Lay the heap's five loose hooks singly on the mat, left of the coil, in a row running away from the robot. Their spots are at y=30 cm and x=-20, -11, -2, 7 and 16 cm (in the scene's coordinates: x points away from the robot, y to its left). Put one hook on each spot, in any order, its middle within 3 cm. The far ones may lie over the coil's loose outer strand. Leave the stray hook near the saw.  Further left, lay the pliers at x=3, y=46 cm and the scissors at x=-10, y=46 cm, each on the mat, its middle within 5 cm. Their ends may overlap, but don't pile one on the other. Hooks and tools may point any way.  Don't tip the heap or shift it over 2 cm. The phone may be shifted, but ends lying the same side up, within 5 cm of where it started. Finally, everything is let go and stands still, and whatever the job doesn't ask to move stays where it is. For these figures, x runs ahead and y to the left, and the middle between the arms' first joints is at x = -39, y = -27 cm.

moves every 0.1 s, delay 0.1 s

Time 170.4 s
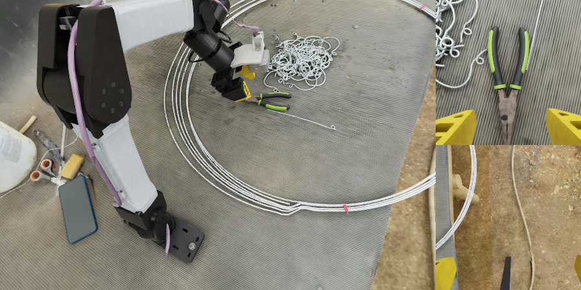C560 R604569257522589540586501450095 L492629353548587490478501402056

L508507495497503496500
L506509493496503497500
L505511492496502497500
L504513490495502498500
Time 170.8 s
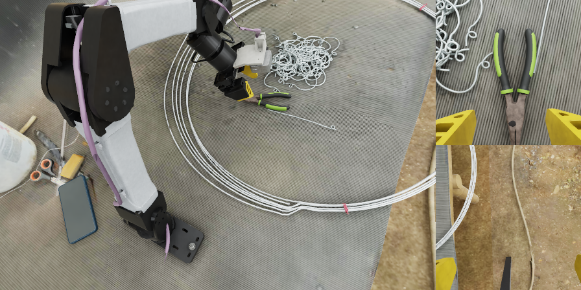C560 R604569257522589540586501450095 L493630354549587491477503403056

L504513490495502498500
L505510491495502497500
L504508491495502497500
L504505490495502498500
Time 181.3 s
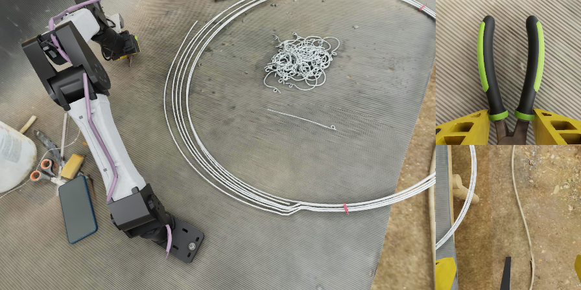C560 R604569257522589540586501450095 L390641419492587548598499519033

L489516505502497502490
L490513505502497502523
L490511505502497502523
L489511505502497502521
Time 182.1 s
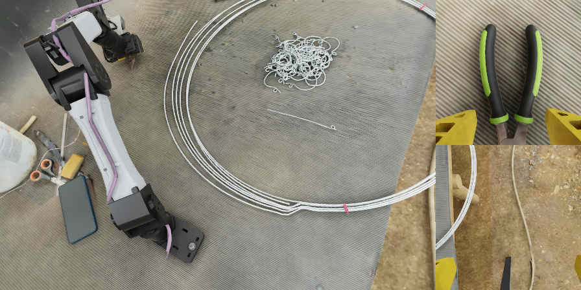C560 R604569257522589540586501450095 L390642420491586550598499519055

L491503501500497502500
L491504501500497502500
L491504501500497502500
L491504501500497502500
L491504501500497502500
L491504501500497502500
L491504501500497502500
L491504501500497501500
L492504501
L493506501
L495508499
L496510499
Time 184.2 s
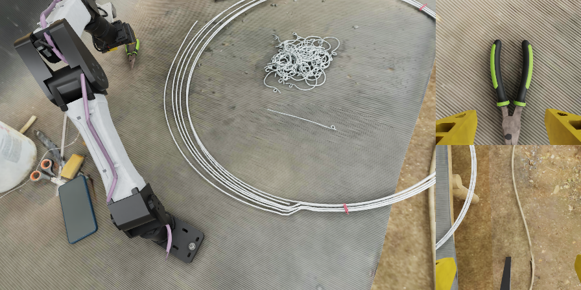C560 R604569257522589540586501450095 L391629418491586549598499520053

L535489489503506501500
L533493492504506501500
L532494493505506501500
L538493487505506501500
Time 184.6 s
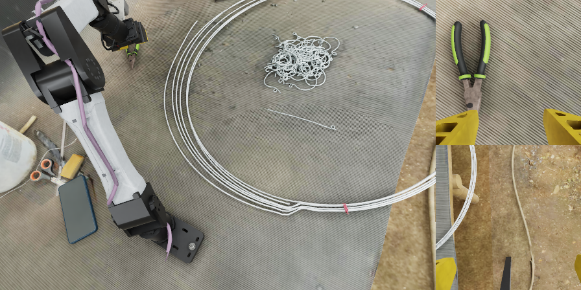C560 R604569257522589540586501450095 L405628411495588548599499512052

L529488493506505501500
L533485495507506501493
L534487494507506501493
L540492486505506501500
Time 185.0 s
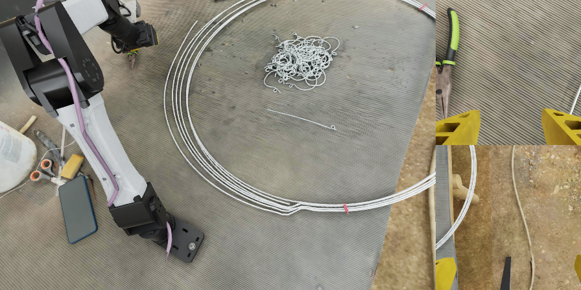C560 R604569257522589540586501450095 L414627407498587550600499506047

L530492491505505501500
L533491492505505500500
L534491491506505500500
L539494485505506500500
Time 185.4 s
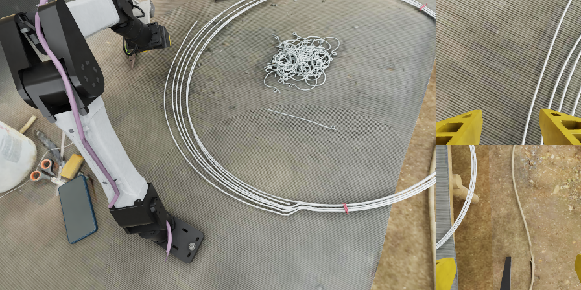C560 R604569257522589540586501450095 L425626403501586551600499499045

L530493489505504500500
L532492491505505500493
L533492490505505500493
L538494485505505501500
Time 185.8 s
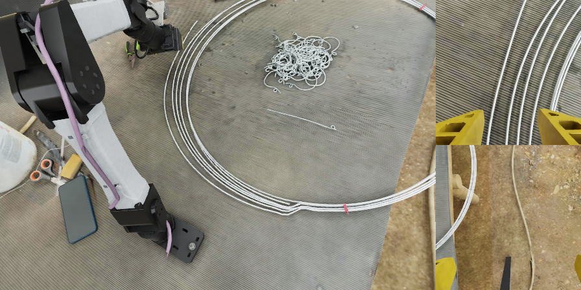C560 R604569257522589540586501450095 L436626399505585552600498493041

L529494488504504501500
L532494489505504500500
L532494489505504500500
L536496484504505500500
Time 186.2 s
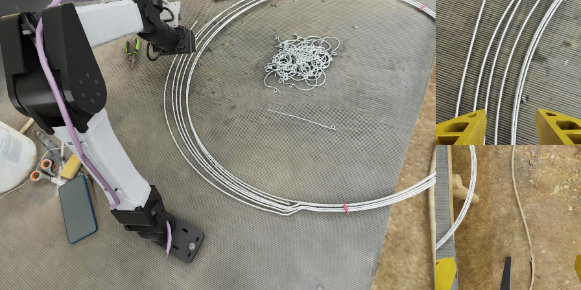C560 R604569257522589540586501450095 L446625394508584553599498487039

L529495488504504500500
L531494488504504500494
L531495487504504500494
L536496483504505500500
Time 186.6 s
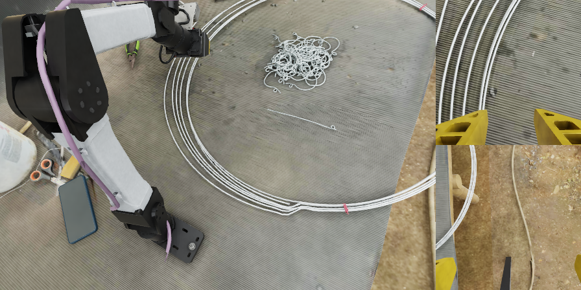C560 R604569257522589540586501450095 L457625390512584553598498480035

L529496487504504500500
L530496487504504500500
L531496487504504500500
L536497484504504500500
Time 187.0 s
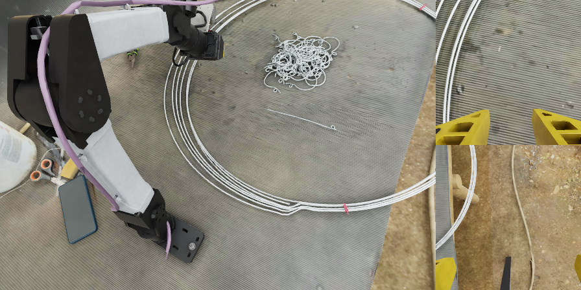C560 R604569257522589540586501450095 L467625385515583553597499474034

L529496487504503500500
L530496487504503499493
L530496486504504499493
L535497483504504500500
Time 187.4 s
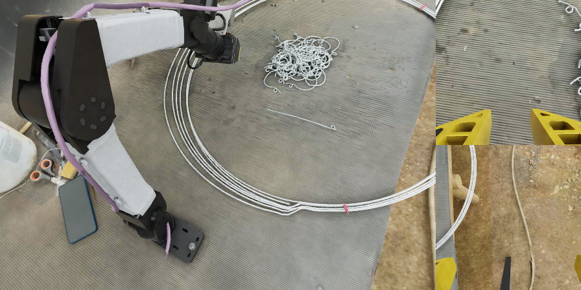C560 R604569257522589540586501450095 L478625381519583553595499468029

L528497486504504500500
L529500486504504499500
L529504486504504499500
L524505489504503500500
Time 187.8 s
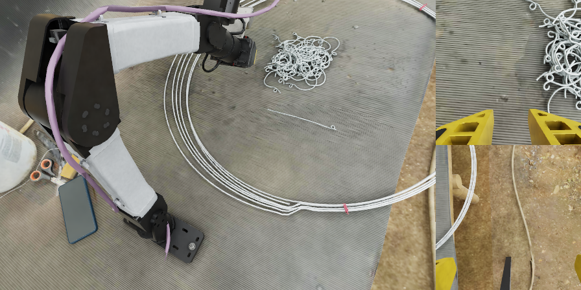C560 R604569257522589540586501450095 L488625376522582552593499462028

L524508489504503500500
L520513491503502500500
L512514494
L509519496
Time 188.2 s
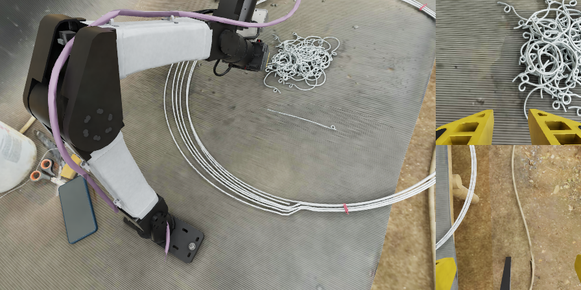C560 R604569257522589540586501450095 L496626372525580554591500458028

L507522496
L507524495
L505521495
L504518497
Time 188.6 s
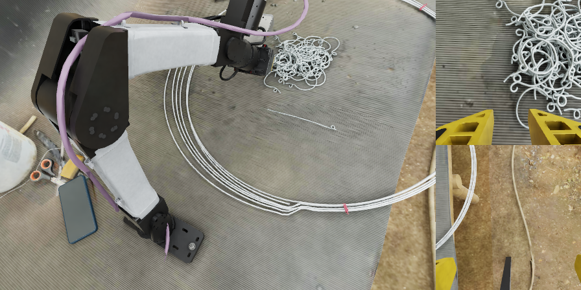C560 R604569257522589540586501450095 L499629371525580554591500458028

L503517498
L502519497
L503520496
L503521495
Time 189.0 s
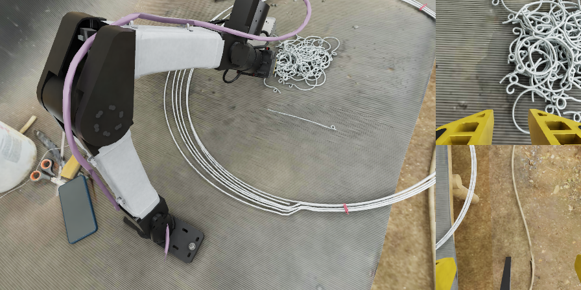C560 R604569257522589540586501450095 L500631371525580554591500458028

L502519496
L501516497
L500513497
L500511497
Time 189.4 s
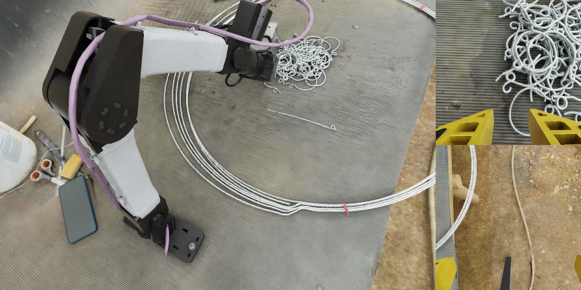C560 R604569257522589540586501450095 L501633371525580554591499458028

L499511497
L499511497
L499512497
L499512496
L499512496
L499512496
L499512496
L499512496
L499512496
L499512496
L499510497
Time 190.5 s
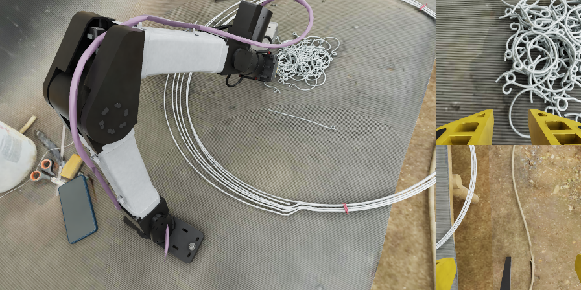C560 R604569257522589540586501450095 L501635371525580555591500458028

L500506499
hold
hold
hold
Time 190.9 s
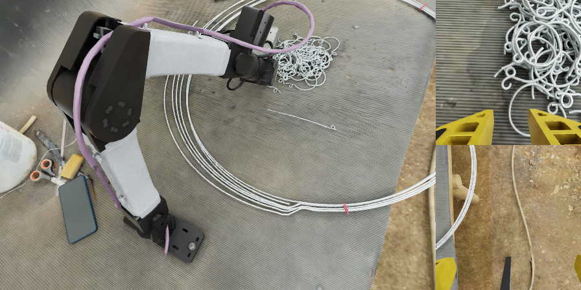C560 R604569257522589540586501450095 L500636370524580554591501459028

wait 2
L499506498500499500500
L498512497500498500500
L497518496500497500500
L496520496500497500500
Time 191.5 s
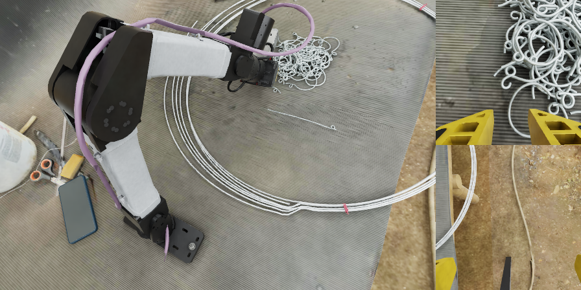C560 R604569257522589540586501450095 L500639369523580555592501460028

L498516498
L499511501
L501507502
L499510500
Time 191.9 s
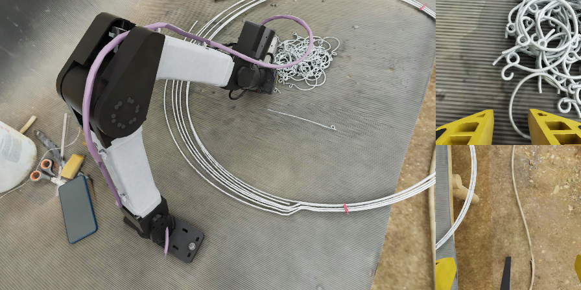C560 R604569257522589540586501450095 L500643369523580556592501461028

L498510498
L497511496
L496511495497500502500
L495511494497500502500
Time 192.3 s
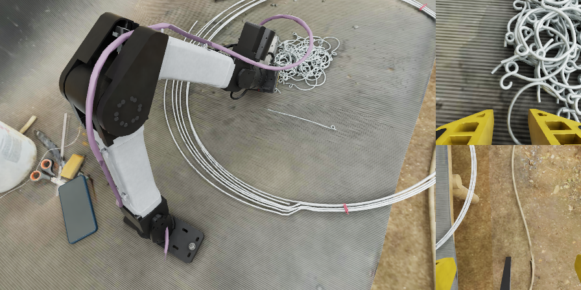C560 R604569257522589540586501450095 L501642371524578558592500462028

L495512494496500503473
L495512494496500503473
L494512493496500503489
L494512493496500503500
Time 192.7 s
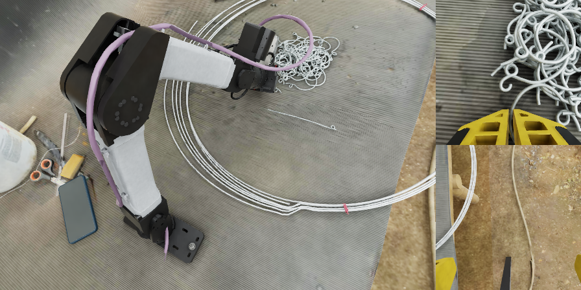C560 R604569257522589540586501450095 L501642371524577559592500462003

L494512493496500503500
L494512493496500503500
L494499493496500503498
L494487494496500503498
L488475489496500503498
L483464484496500503498
L485448487
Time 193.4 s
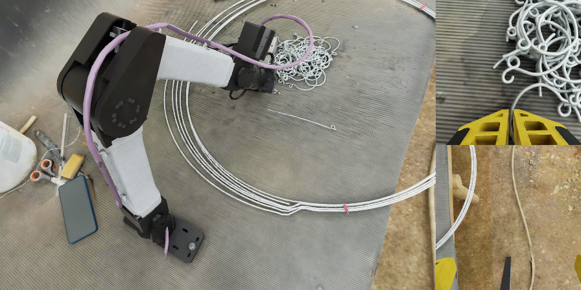C560 R604569257522589540586501450095 L499641369522580556592501462003

L489438490
L493453494
L496467499
L497481500
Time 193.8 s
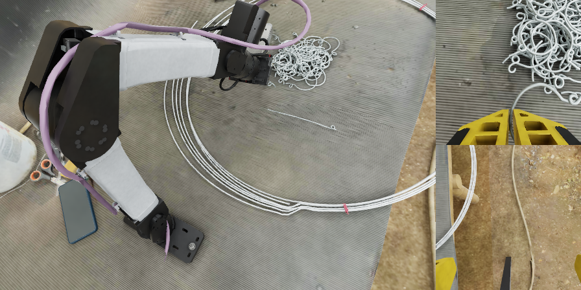C560 R604569257522589540586501450095 L497629366522580555592501462003

L498486500
L500484503
L501482504502501497498
L501482505503501497498
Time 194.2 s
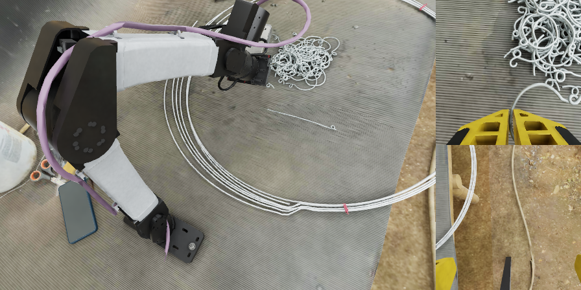C560 R604569257522589540586501450095 L496629364520582554592502462003

L501482505503501497498
L501482505503501497498
L501482505503501497498
L501482505503501497498
L501482505503501497498
L501482505503501497498
L502484504502501498498
L502489503
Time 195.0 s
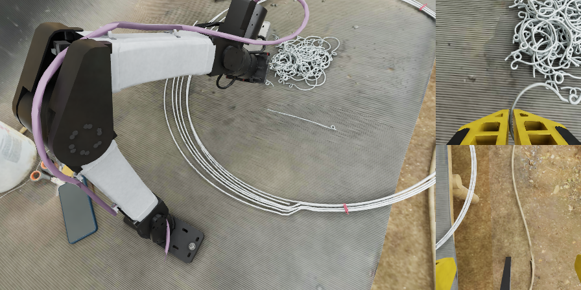C560 R604569257522589540586501450095 L496626365522581555592501462003

L502496501
L500502499
L500502499
hold
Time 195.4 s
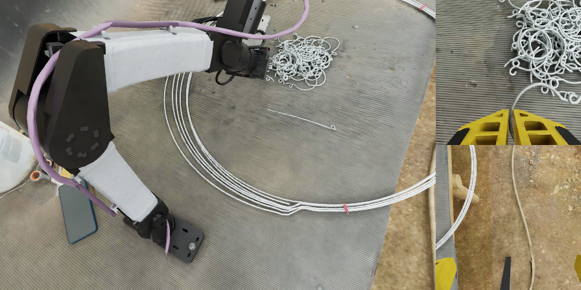C560 R604569257522589540586501450095 L496624366523580555592501461003

hold
L490501511
L479501522
L478501523
L476504525
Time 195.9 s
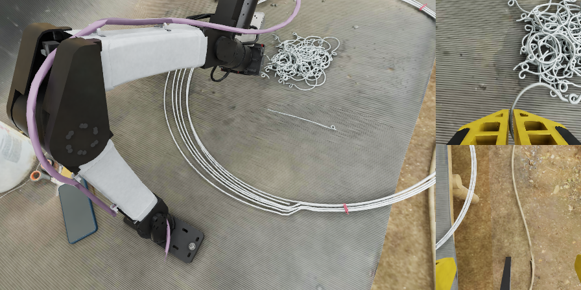C560 R604569257522589540586501450095 L492623370522580556593500463003

L478508525
L476510528498503501498
L482512521498502501498
L482513520498503501498
